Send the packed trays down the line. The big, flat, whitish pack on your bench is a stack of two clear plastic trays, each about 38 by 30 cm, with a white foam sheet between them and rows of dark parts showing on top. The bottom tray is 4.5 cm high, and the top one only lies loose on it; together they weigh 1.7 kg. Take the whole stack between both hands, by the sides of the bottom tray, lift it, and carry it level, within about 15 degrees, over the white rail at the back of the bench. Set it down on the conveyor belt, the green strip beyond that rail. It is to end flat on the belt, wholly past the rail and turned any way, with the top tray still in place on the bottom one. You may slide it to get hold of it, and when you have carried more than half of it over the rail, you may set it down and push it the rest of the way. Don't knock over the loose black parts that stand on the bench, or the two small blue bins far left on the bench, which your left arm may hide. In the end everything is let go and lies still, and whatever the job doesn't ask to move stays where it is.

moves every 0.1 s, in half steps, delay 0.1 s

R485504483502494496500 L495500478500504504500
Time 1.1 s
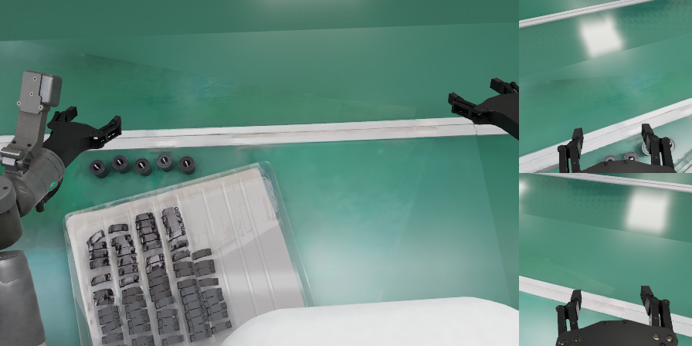C572 R588668345471555578594502534072e595662219 L431674336520558579597497478073e429660208

R468506466503486492500 L489502453501510508500
R455512449503480490491 L482504437501512512491
R454514445505478488491 L481508429499514514491
R454518443505478488494 L481506427499514514494
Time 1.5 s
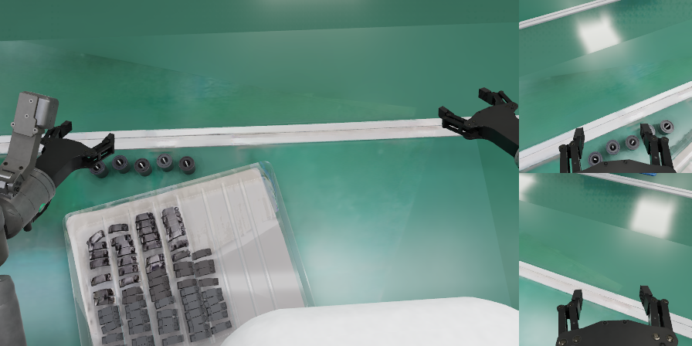C572 R580669337465555576589494545065e595661213 L429675325522559578595504469065e426656199

R470512464501488492500 L487506453499508508500
R470512464501486492494 L487506453499508510494
R459512453505480488494 L486504439501514512494
R454518445505478488495 L483508429499514514500
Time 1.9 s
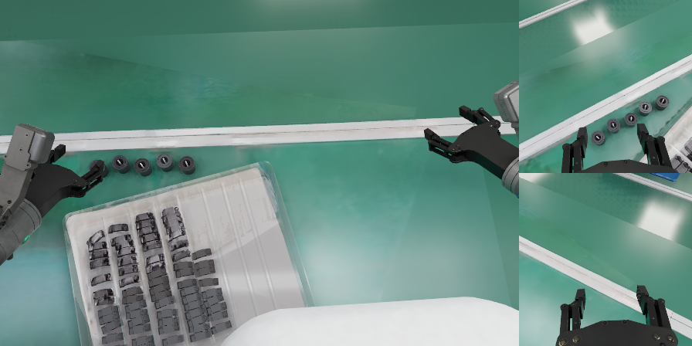C572 R573671329460555573582486555060e597658204 L426675314525560576592512461059e425650187

R454520445505478488492 L481512429499514514493
R454520443505476486493 L481512429501516514494
R457518447503478488500 L480514435499512514500
R457518449503478486493 L482514433499512514494
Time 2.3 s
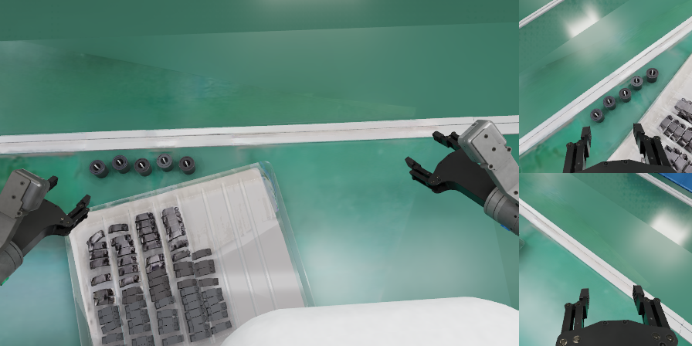C572 R564674318454556569571477567053e598654195 L423677300526562574585521452053e427642174

R454520445505476486494 L485512429499516516494
R459518451503478488500 L484514439499512514500
R461522451503478488493 L484514441499514514493
R455522449507474486493 L484516433499516514494
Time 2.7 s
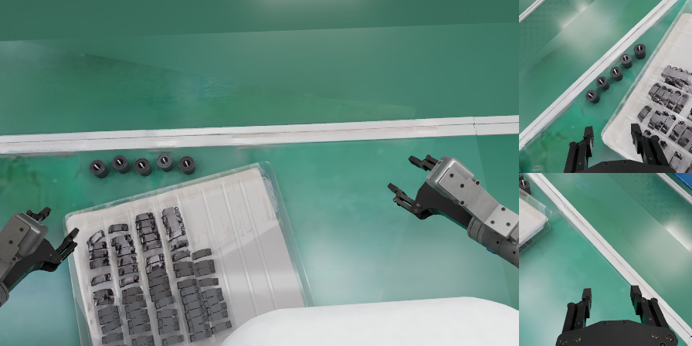C572 R556677309448558563556468576046e601649188 L420679288528564571577530443046e431635165

R463520455503480488495 L482516443499512512500
R463520455503478488492 L482520443499512512493
R457522451507474486493 L482522435499516516494
R467518460505480490500 L484518447499512512500
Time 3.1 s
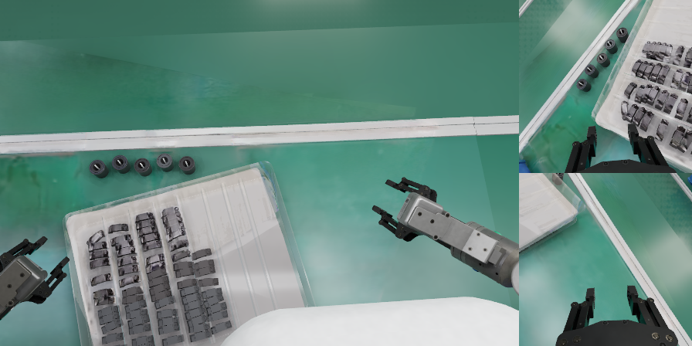C572 R548681300444561557539459582037e605645185 L417683276529567569566538435037e435629159

R465520458503478488493 L486518447499512512493
R459526453505472484494 L482524439499518516493
R468518464503480490500 L485520453499512512500
R470520464505480490493 L485520453499512512493
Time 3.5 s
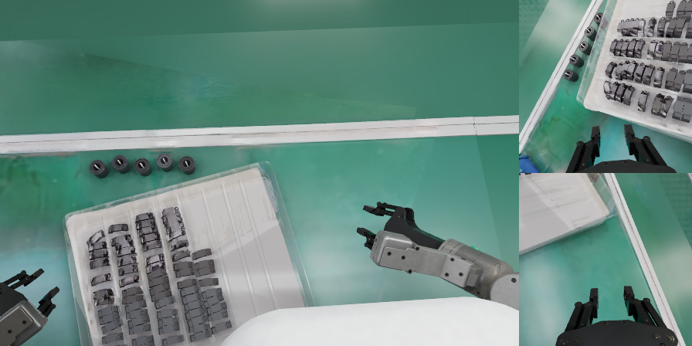C572 R542686292441564549523454586031e609641184 L415686266530569566555543429030e439624156

R461528455507472484493 L486526443501518516494
R470520466503480490495 L485520457499510512500
R474516470505480492492 L486520463499508510494
R472522470507476488493 L489522459501514514494
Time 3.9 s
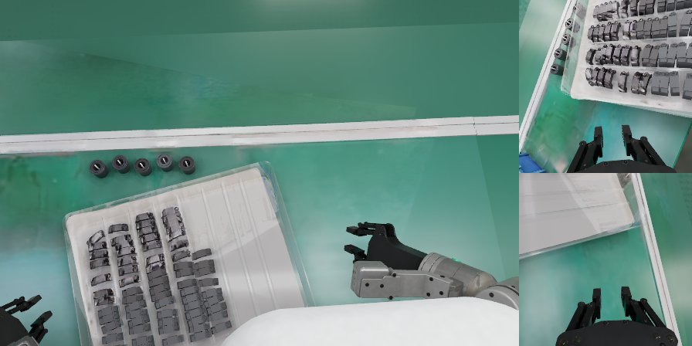C572 R536690285440567543505449586023e613640186 L413690257530572563543549424023e442622154

R474522470505480490500e505504510 L489522461499510512500
R480518477503484490493e501506508 L490516469501510508493e520512499
R481518479503486492494 L492516473501510508494e518516501
R483514483502486494500 L489516479501506508500
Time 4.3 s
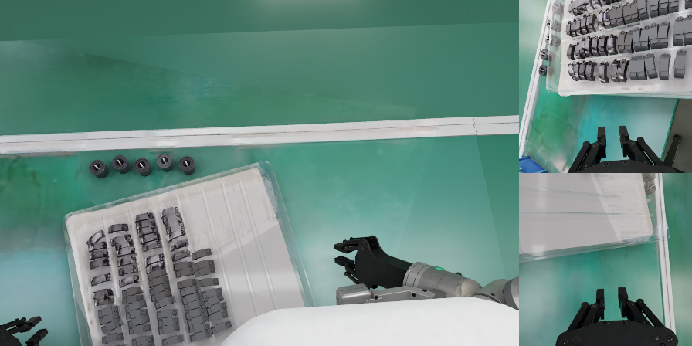C572 R532694280440570538490447584014e614640188 L411694250530574560532552421014e445622153

R487512485502488494500 L493510484502506506500
R491510489502490494500 L495508486500504504500
R491510489502492496500 L495508490500504504500
R494506496 L496506494
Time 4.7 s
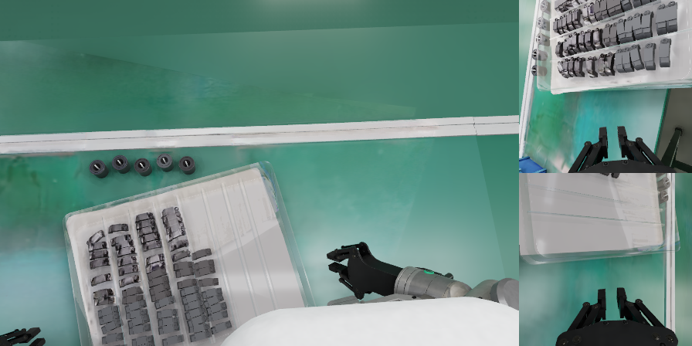C572 R529696278440572535482446582014e615640189 L410696247529575559527553420014e446623153

R494506496500496498500 L496504494502502504500
R494506494502494496500 L497506492
R495508492502492496500 L495508490500504504500
R494506494 L494506494
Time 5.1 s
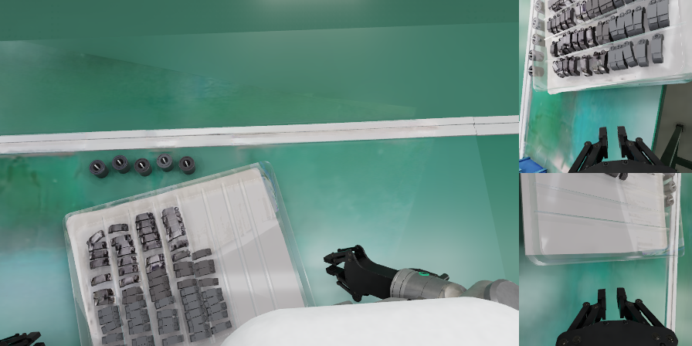C572 R528697276440573533478445581014e616641190 L410698245529576559524554419014e447624153

R498504498
hold
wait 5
R493524510504500500500 L499522518506498504500
R489546521510500501500 L495546538510496507500
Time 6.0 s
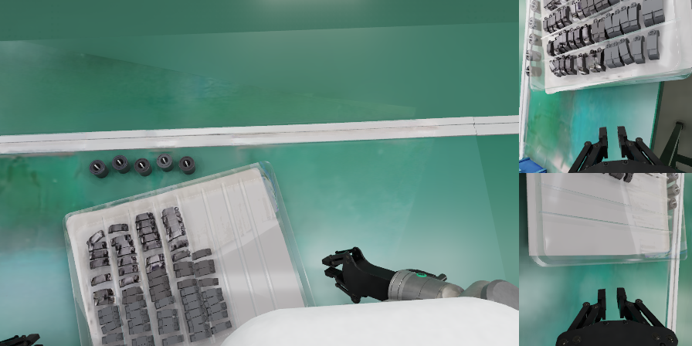C572 R528699277440572534477444579014e615642191 L409700246527576559522555419014e448627155

R489542515506500500500 L503538538508494503500
R485542515508500503500 L505538540510494505500
R479548521512502503500 L505548546511494509500e520540523
R481548515510502503500 L509542547512494505500e511530519
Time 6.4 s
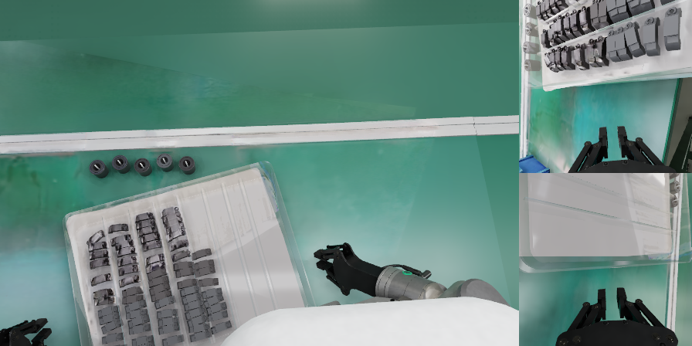C572 R525709281440569540478438575014e612645192 L408709254520573566521562425014e453636159

R471540512514500503500 L517540543512494507500
R463542514518500503500 L523544550515490513500
R463536508514500505500 L525534546515490509500e533520514
R470522504510502503500 L528518536514492507500e512494495
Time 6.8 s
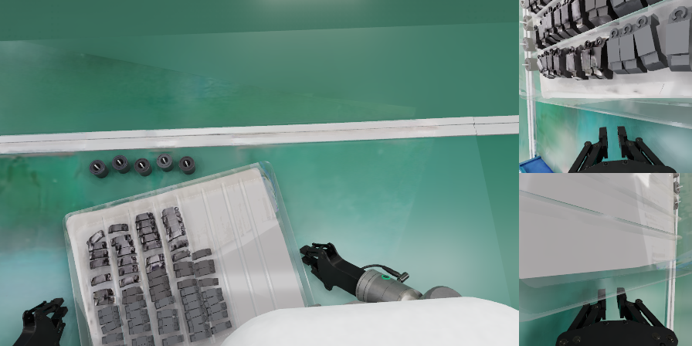C572 R519717284438562547480429567014e607649192 L411716264510567574521571433014e460642163

R470512502510502503500 L529514518509496509500
R472504498506500502500 L531506514506496502500
R482504495 L523500510e487480483
R475494488500498504500 L521496511502502498500e463472478
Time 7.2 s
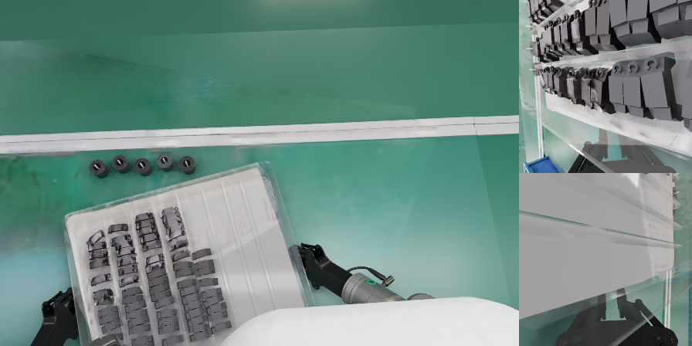C572 R515718285439560551480425564014e604650192 L415718267505564577520575437014e462641162

R467488482497496508500 L528500506502508498500
R461484477497494508500 L528498508502506496500
R461480477499492510500 L531498512502506494500e471484490
R452476473499492512500 L539496517504508494500e463480489
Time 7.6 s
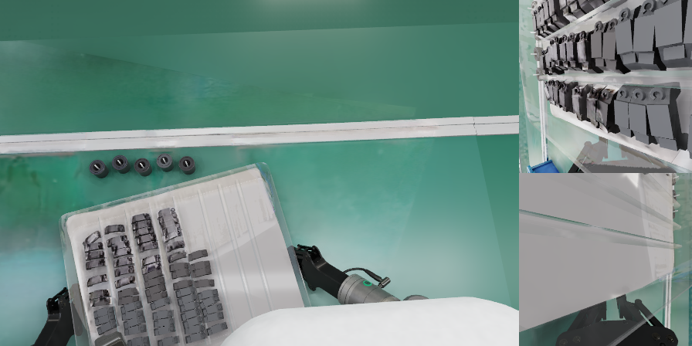C572 R513718284438560551481425564012e603651192 L416718268506563577519575437013e457638160

R444470468499490514500 L547494519505510492500
R444456470499488514500 L547478517505510492500
R450444475499490514500 L545464519507510492500
R455422481499492514500 L546438527509510493500e477468482
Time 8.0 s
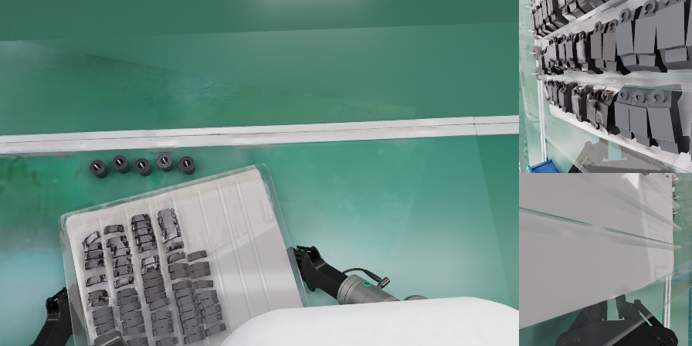C572 R513716284437560550480426564011e604650192 L416717267506564576519574436013e452634158

R460406491501494514500 L549418539509510493500e471462480
R471410512501494512500 L561418554508514495500
R479420521501494512500 L566424567508514495500
R482432537503496512500 L569436583509514493500
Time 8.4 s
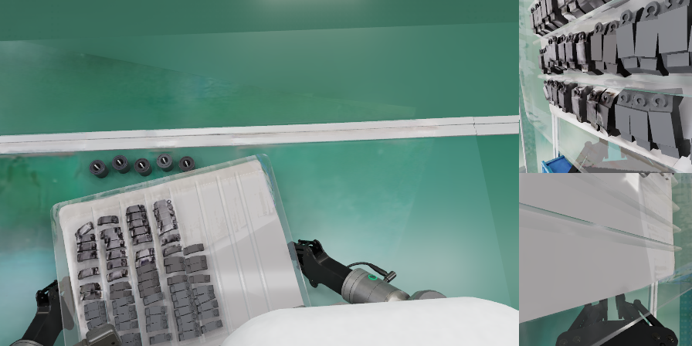C572 R514705287437560550481426565011e605650193 L417707272506565576518574435013e448632157

R483444545503498510500 L572448593511514493500
R480456535503496510500 L569460581511514493500
R480462537503496512500 L571466581511514493500e472534530
R481470541503496510500 L574472585509516493500
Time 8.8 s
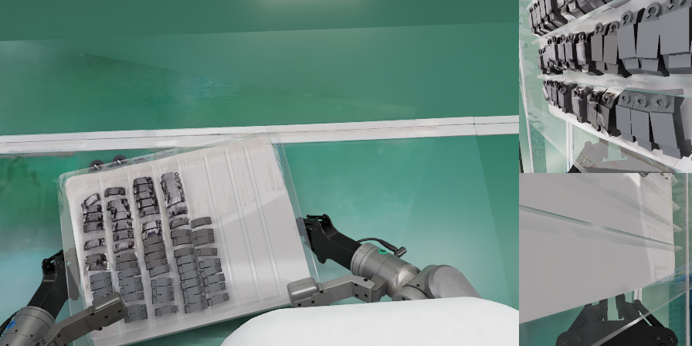C572 R518702299439560552483426565011e605653199 L420703287507564576516575436013e443639163

R485470545503496510500 L578472589509516491500
R481470543503494512500 L576476585507516490500
R479472545503494510500 L576478585507516492500
R479470545503496510500 L577476583509514493500
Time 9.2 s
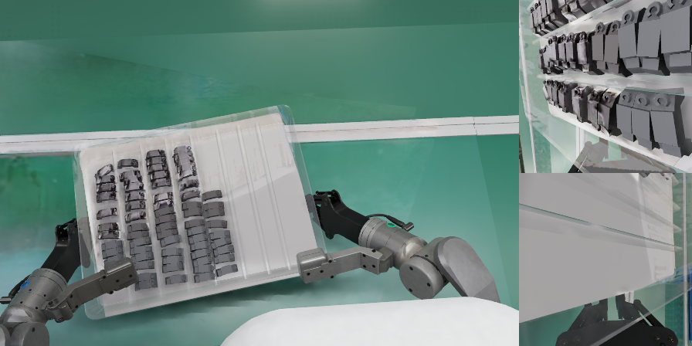C572 R522702309440560553484426565011e604656205 L424702299510564576514575435013e438645171

R477468545503494512500 L577478583509514491500
R477470545503494512500 L579478583507516490500
R475470542503494510500 L579476581507516492500
R475470542503494510500 L579476579507516492500
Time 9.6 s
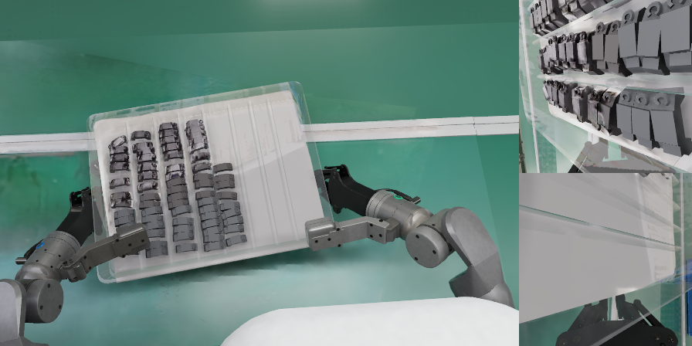C572 R526702321442560555486426565011e602658213 L428702313512564576513575435013e434653183

R473470546505494510500 L581478582507516492500
R473470544505494510500 L581478578507514492500
R471468544503494512500 L581478578507514490500
R471468546503494512500 L583478578505516490500e487520573
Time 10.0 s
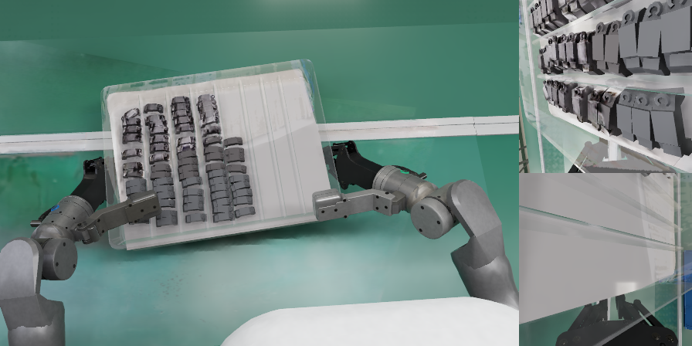C572 R531702332443560557488426566011e601660221 L432702327514564576511575435014e432659196

R469468544505492510500 L581476576505516492500e489516571
R469468546505492510500e493502550 L583476574507516492500
R467468546503494510500 L585480576507516492500
R467468544505492510500 L585480574505516492500
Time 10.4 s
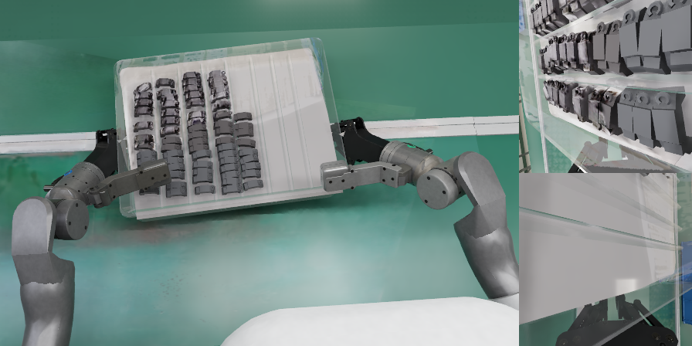C572 R535702344445560558489425566011e600660230 L437702341516564576509575435014e431661210

R465468546505492510500 L585480572505516492500
R463466550505492510500 L585480574505516490500
R461464547505492512500 L585480572505516490500
R461466547505492512500 L587480572505516492500
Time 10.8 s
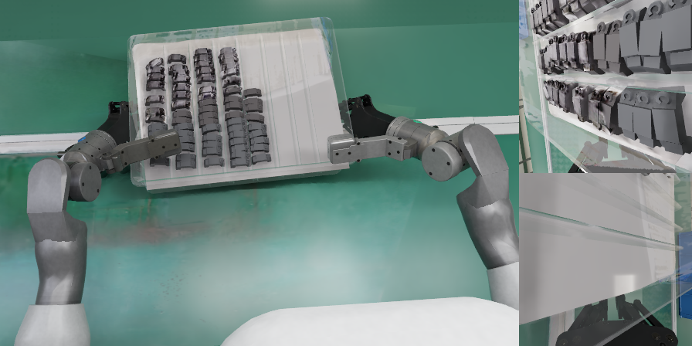C572 R539702355446560559490425566011e599659239 L441702355517564575508575434014e432662224

R462466552505494510500 L589478574505516492500
R462464552507494511500 L591476572507518492500
R460462551507492511500 L591476574507518492500
R460464553507492511500 L591478574505518492500
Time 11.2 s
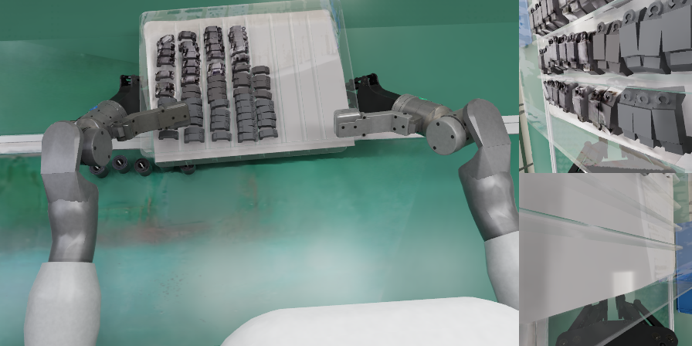C572 R543702366448560561492426566011e597657248 L445702368519564574506575434014e435661238

R458462555507492511500 L591476572505516492500
R456462555507492511500 L591476574507516492500
R458462557507494511500 L593478574507518492500e523470576
R455462547507492511500 L590476562507516492500e522472564
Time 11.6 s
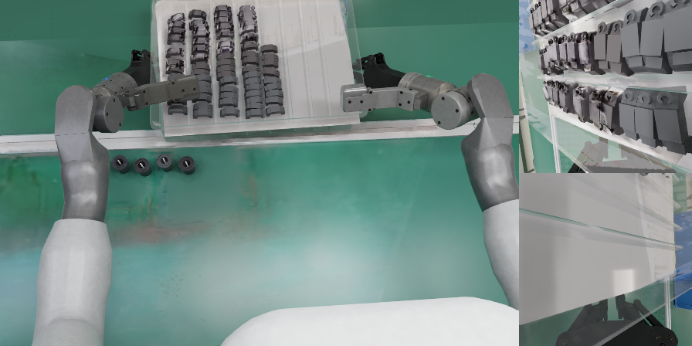C572 R547702378449560562494426567011e594653258 L449703382521564574505575433013e438657251

R451476547507492511500 L588492558505516492500
R451492551509492511500 L592510560505516492500
R446486534507490509500 L587502542505516492500
R442482528507490511500 L586502536505516490500
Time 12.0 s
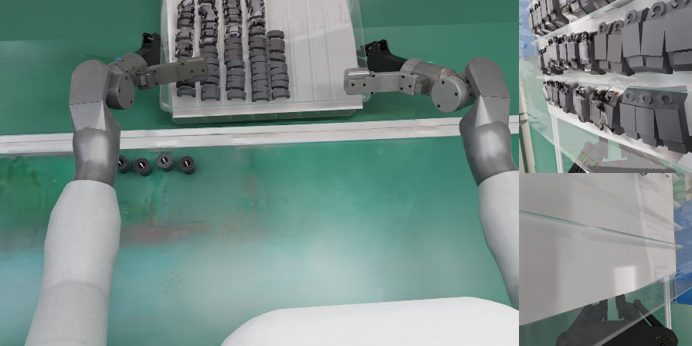C572 R550706386451560563495426567011e590648267 L452707391522564573504574433013e441650263

R440488534509490511500 L583510542505516490500
R440500530507490511500 L586518534503516492500
R434498524507490511500 L584516526505514492500
R431484515507490513500 L579504515505512492500
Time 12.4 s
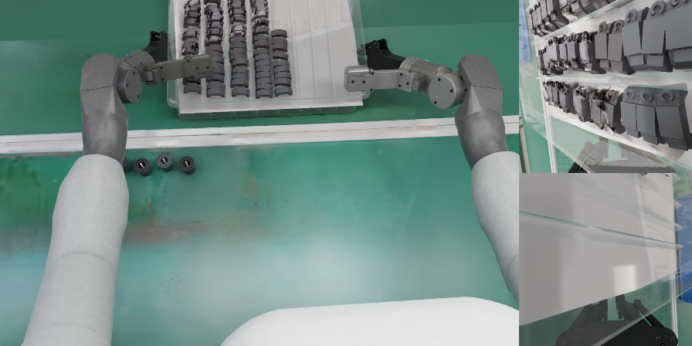C572 R551714390451560564496426567010e586643274 L453715396523564573504574433013e445643272

R429474509507490513500 L578494509505514490500
R435468512509490511500 L573486513507514490500
R439470512509490511500 L565486512505512492500
R449472511507492509500 L557482512504510494500
